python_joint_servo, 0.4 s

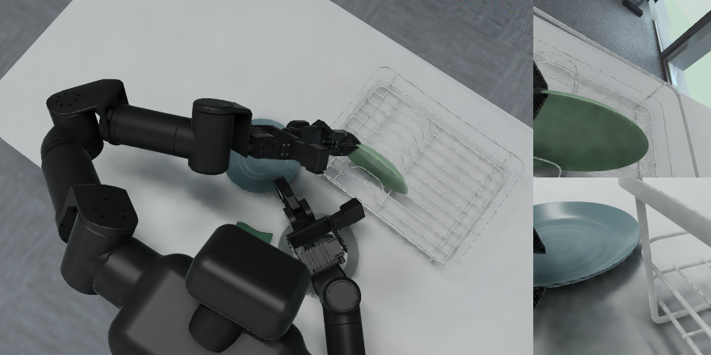R joints 5 -18 35 -113 -98 21 -38, 343 100 31, 43 69 -57, -26 -52 -82, 26. L joints -46 51 -60 -136 27 53 -3, 465 7 200, 60 -60 -53, -79 -33 -52, 3. Camera 26 -74 1433, 22 15 -96, 56 -83 0
right.servo_j([0.084, -0.313, 0.605, -1.975, -1.714, 0.359, -0.672])
right.gripper.move(0.026)
left.servo_j([-0.802, 0.894, -1.049, -2.375, 0.478, 0.921, -0.060])
left.gripper.move(0.003)

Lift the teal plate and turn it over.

right.servo_j([0.059, -0.315, 0.637, -1.943, -1.716, 0.333, -0.664])
right.gripper.move(0.011)
left.servo_j([-0.778, 0.894, -1.075, -2.348, 0.448, 0.880, -0.051])
left.gripper.move(0.000)
